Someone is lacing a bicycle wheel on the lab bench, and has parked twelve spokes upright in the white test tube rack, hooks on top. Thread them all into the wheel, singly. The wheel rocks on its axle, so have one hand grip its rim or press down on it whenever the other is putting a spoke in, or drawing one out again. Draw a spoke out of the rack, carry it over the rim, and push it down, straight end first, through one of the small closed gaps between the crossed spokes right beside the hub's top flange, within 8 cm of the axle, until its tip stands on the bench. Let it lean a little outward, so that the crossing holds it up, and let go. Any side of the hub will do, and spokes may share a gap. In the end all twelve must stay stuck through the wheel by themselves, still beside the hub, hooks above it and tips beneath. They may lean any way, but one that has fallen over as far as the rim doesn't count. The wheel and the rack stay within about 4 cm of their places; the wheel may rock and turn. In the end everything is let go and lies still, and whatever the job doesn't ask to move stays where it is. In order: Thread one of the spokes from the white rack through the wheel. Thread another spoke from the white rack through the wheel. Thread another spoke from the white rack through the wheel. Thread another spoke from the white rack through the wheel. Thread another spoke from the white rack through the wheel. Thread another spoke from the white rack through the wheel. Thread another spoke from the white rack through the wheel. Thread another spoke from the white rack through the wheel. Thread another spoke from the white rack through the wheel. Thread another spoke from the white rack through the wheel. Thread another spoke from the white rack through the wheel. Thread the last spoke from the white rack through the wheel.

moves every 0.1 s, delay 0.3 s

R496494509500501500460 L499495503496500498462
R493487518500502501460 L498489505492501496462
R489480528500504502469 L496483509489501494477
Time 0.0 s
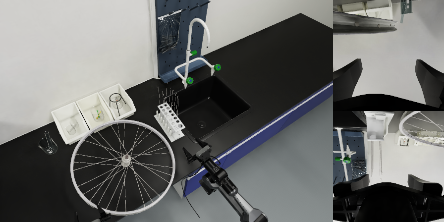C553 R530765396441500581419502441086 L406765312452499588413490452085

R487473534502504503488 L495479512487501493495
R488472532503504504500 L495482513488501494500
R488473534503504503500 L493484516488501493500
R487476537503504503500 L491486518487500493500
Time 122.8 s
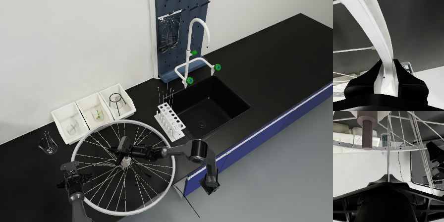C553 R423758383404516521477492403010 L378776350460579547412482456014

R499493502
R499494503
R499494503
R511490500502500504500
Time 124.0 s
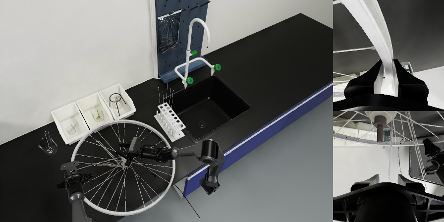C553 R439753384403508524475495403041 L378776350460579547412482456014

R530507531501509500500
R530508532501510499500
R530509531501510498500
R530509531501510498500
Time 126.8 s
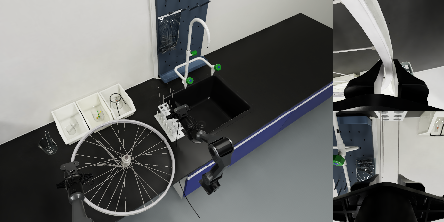C553 R508751457455497589411499455041 L378776350460579547412482456014

R494510516
R494511513
R494511512497500499500
R494512511497500498500
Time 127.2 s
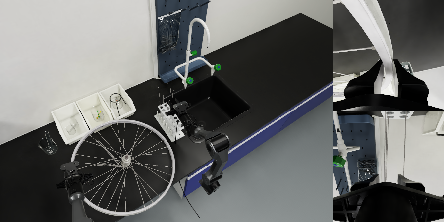C553 R507751464457497590410499457041 L378776350460579547412482456014

R494512511497500498500
R494512511497500498500
R495511511497500498500
R496511508497500498500
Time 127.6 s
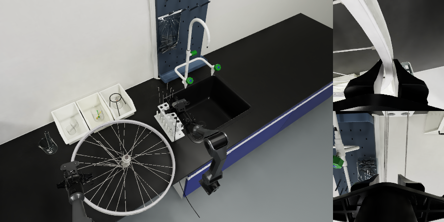C553 R505751467457496590410499457041 L378776350460579547412482456014

R497511505497500499500
R498511503497500499500
R498511503497500499500
R498511502497500499500
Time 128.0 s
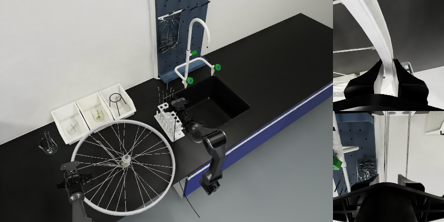C553 R504751469457496590410499457041 L378776350460579547412482456014

R498510502497500499500
R498508502
R498505501
R499502500
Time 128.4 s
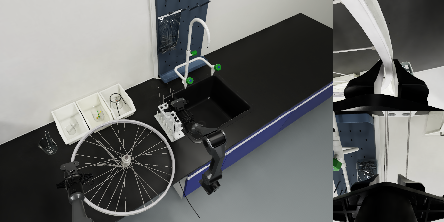C553 R504753470457498590410499457041 L378776350460579547412482456014

hold
hold
hold
R499500500500500500495
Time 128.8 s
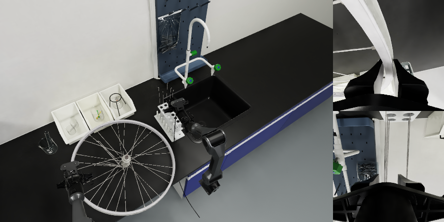C553 R504754470457499590410499457041 L378776350460579547412482456014

R500500500500500500495
R500500500500500500490
R500500500500500500490
R500500500500500500490
R500500500500500500490
R500500500500500500490
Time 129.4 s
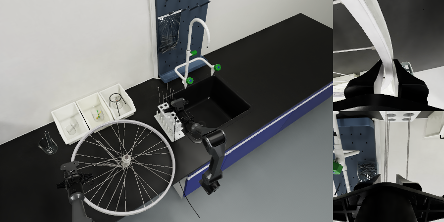C553 R504754470457499590410499457031 L378776350460579547412482456014

R500500500500500500490
R500500500500500500491
R500500500500500500493
R500500500500500500495
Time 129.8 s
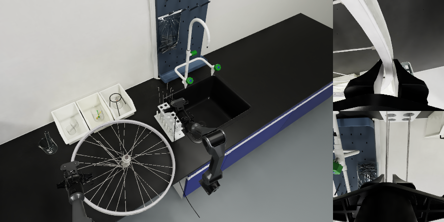C553 R504754470457499590410499457014 L378776350460579547412482456014

R500500500500500500495
hold
hold
hold
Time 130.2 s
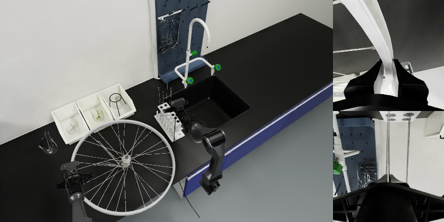C553 R504754470457499590410499457004 L378776350460579547412482456014

hold
R500487499501499500505
R499474497502499500500
R499454496
R500437495503499501500
R501433494
R501436494
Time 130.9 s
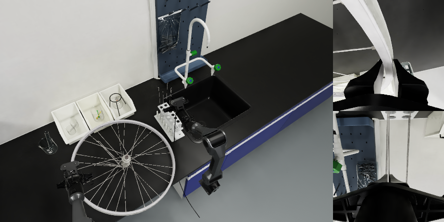C553 R504751470457500590410499457003 L378776350460579547412482456014

R496450489501498499500
R490461483500496499500
R482472475499494499500
R477477471499492499500
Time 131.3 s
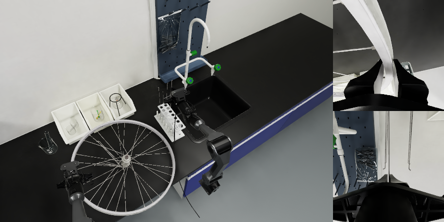C553 R504730470457497590410499457003 L378776350460579547412482456014

R476479469500491499500
R475484468500491500500
R473489466500490500500
R472492466500490500500
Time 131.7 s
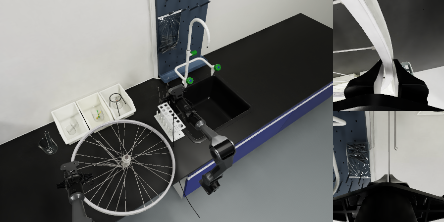C553 R497720461449499586414499449003 L378776350460579547412482456014

R472496466500490500500
R472501465499490499500
R473504466499490499500
R473506466499489499500
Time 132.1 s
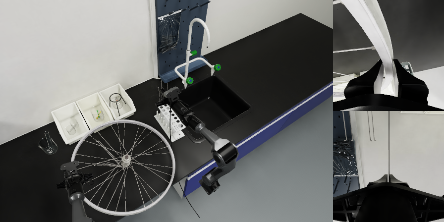C553 R489716451441498581419500441003 L378776350460579547412482456014

R472506466499489499500
R472506466499489499500
R472506466499489499500
R472507466499489499500
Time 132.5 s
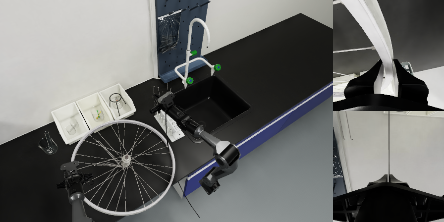C553 R479716440432499573427499431003 L378776350460579547412482456014

R472507466499490499500
R472507466500490499500
R472507467500490499500
R472507468500489499500
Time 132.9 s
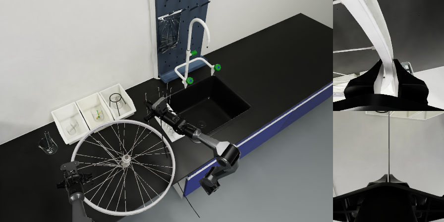C553 R469717428423499563437499423003 L378776350460579547412482456014

R471507468499489500500
R470507468499490500500
R469505468500490500500
R469503468501490500500
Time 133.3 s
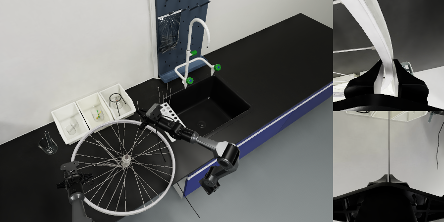C553 R460717416415500553447499415003 L378776350460579547412482456014

R469502467501490501500
R470502468500490501500
R470502468500490501500
R472501469500491501500
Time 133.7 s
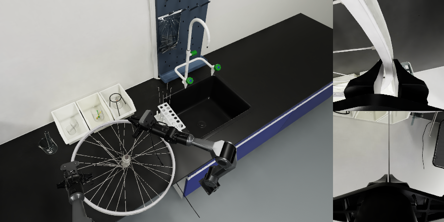C553 R451719404409501542458499409003 L378776350460579547412482456014

R475500472500492501500
R480499478500494501500
R484499483500495502500
R487499486500496501500
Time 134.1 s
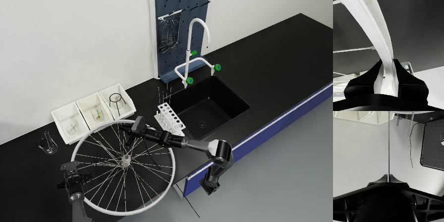C553 R441721393405502532468498405003 L378776350460579547412482456014

R488499488500497501500
R490498489501497502500
R492498491
R493498493500498501500
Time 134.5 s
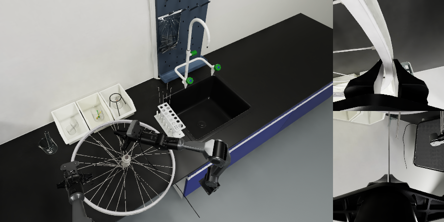C553 R436721387404502526474498404003 L378776350460579547412482456014

R494496493
R494497493500498502500
R494498493
R496498496
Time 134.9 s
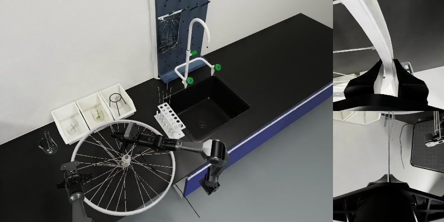C553 R433721384403502524476498403003 L378776350460579547412482456014

R498497498
R499496499
R500495500
R500495500
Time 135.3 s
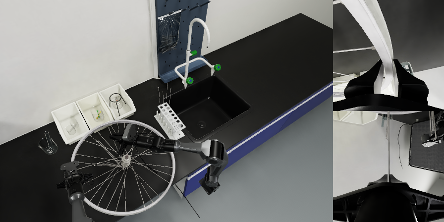C553 R432722382403502522478498403003 L378776350460579547412482456014

R500495500
R500496500
R500498500
hold
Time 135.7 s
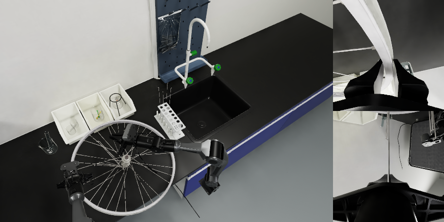C553 R432722382403501522478498403003 L378776350460579547412482456014

hold
hold
hold
R497509500
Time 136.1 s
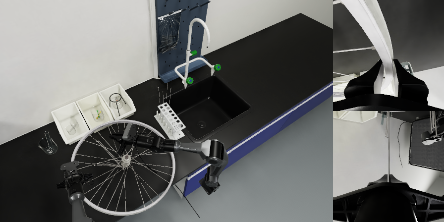C553 R432721382402500522478498403003 L378776350460579547412482456014

R495518499500499499500
R493532498
R491543498
R494534498
R494533498499499500500
R493534499499499502500
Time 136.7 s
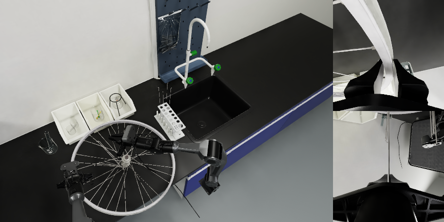C553 R430726382402500522478498402003 L378776350460579547412482456014

R495526499
R495530499499499499500
R496529499498499498500
R497525499498499498500
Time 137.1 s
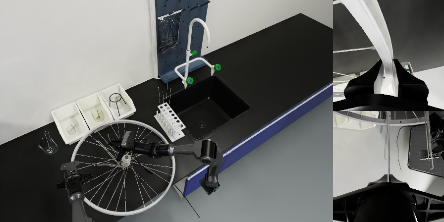C553 R427738382402500521479498402003 L378776350460579547412482456014

R498524499497499496500
R498521499497499495500
R499519500497500494500
R500517500497500495500
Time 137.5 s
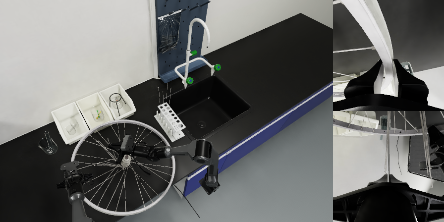C553 R425748382402502521479497402003 L378776350460579547412482456014

R500515500497500495500
R501513500497500496500
R501513500497500495500
R501512500497500496500
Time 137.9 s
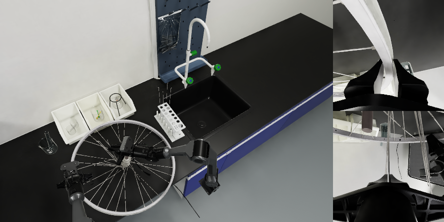C553 R424752382402506521479497402003 L378776350460579547412482456014

R501512500497500496500
R501510500498500496500
R502507500498500497500
R502504499
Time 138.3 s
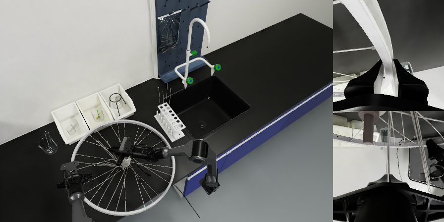C553 R424756383403510521478496402003 L378776350460579547412482456014

R502503499
R502503499
R502503499
R502503499
R502503499
R502503499
R502503499
R501503499
R501503499
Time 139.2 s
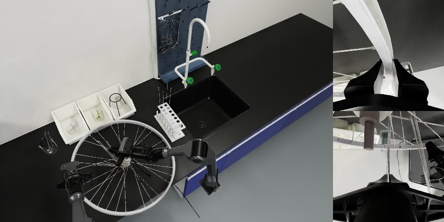C553 R424757383403511521478495402003 L378776350460579547412482456014

R501502499
R501502500
R500502500
R500502500
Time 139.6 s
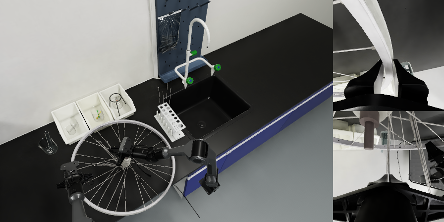C553 R424757383403512521478495403003 L378776350460579547412482456014

hold
R500502500
hold
hold
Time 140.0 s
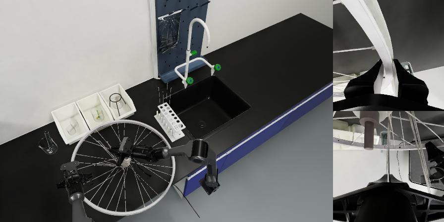C553 R424757383403512521478495403003 L378776350460579547412482456014

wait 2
R500501500500500500539
R500501500500500500539
R499498500501500501525
R498492501502500502506
R498492501502500502500
R499492501
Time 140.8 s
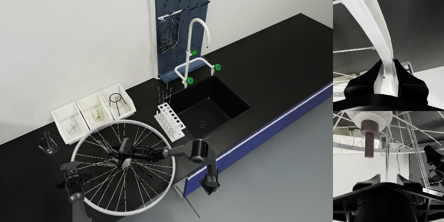C553 R425759382403515521478493403038 L378776350460579547412482456014

R499492501
R511490499502500504500
R524488496503500505500
R534487496503500505500
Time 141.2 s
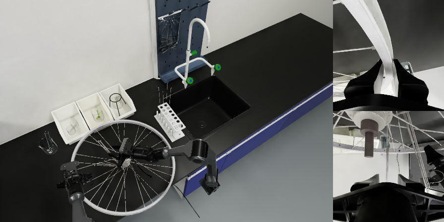C553 R425759382403515521478494403041 L378776350460579547412482456014

R537487498503501505500
R537490509503504504500
R538494520503506503500
R530498522502506502500
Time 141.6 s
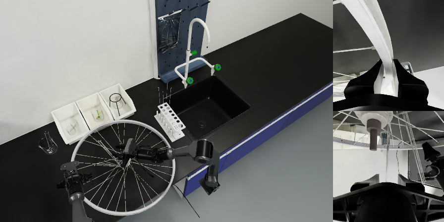C553 R432756381403511521479495402041 L378776350460579547412482456014

R528501527501508501500
R527503530501509501500
R528504533501509500500
R529504535501510500495
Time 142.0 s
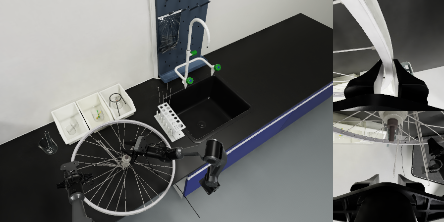C553 R443753386404506526474497404041 L378776350460579547412482456014

R529505536501511500495
R528506534501510500500
R528507535501511500500
R529507536501511500500
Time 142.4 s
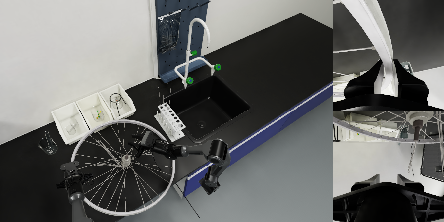C553 R451752396407504536464498407038 L378776350460579547412482456014

R528506534501511500500
R528507535500511500500
R528507535500511499500
R528508534500511499500
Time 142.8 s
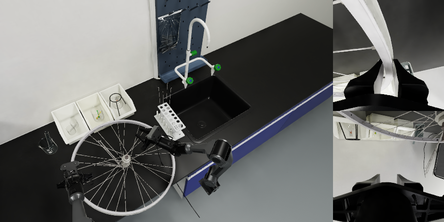C553 R461752408412502548452499412037 L378776350460579547412482456014

R528508533500511499500
R528508534501511499500
R527508533501511500500
R528508534500511500500
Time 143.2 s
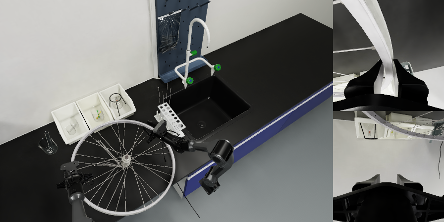C553 R470752420419501559441499419037 L378776350460579547412482456014

R528510534500512499500
R527513534499511498500
R526514535499511498500
R527513537498512499500
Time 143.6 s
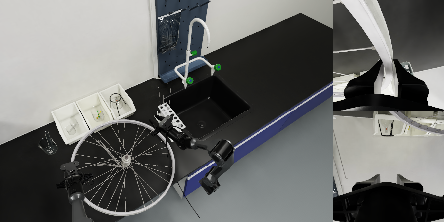C553 R479750431427497569431500427037 L378776350460579547412482456014

R526511536499511500500
R525508538499511500500
R524508540499511501500
R521508538499510501500
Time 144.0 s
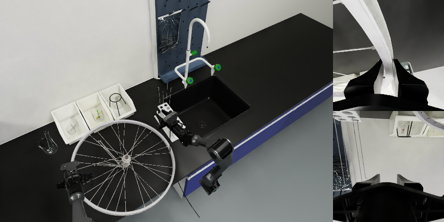C553 R488752442437497577423501437037 L378776350460579547412482456014

R516508538499508500500
R511507536499507500500
R506506527499505500500
R499507522
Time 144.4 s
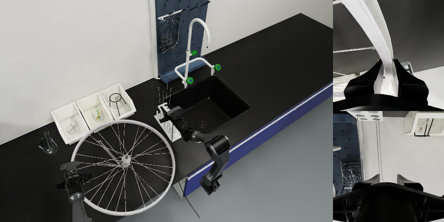C553 R496752454446496584416500446037 L378776350460579547412482456014

R496507520
R495508519
R496509514
R496509512
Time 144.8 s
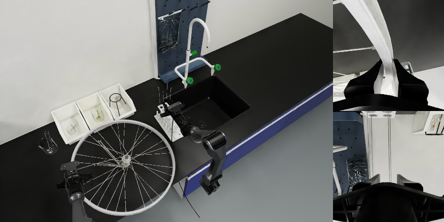C553 R497752462450494587413500450037 L378776350460579547412482456014

R496508510
R496507510
R496506510
R496506510
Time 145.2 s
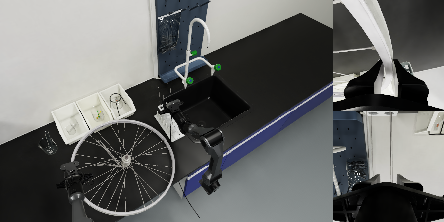C553 R495752467451494587413500451037 L378776350460579547412482456014

R496506509
R498506506
R499506504
R500506502
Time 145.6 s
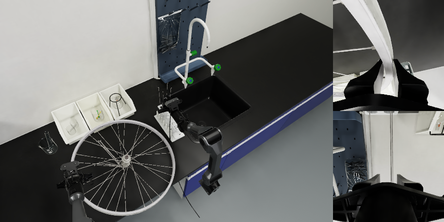C553 R494752470451495587413500451037 L378776350460579547412482456014

R500506502
R501506502
R501505501
R501504501
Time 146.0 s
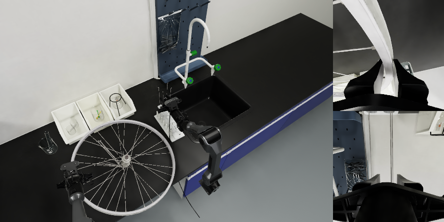C553 R493752470451495587413500451037 L378776350460579547412482456014

R500503501
hold
hold
hold
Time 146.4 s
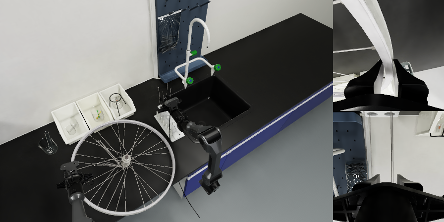C553 R493754471451496587413500451037 L378776350460579547412482456014

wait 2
R500499500500500500495
R500499500500500500495
R500500500500500500490
R500499500500500500490
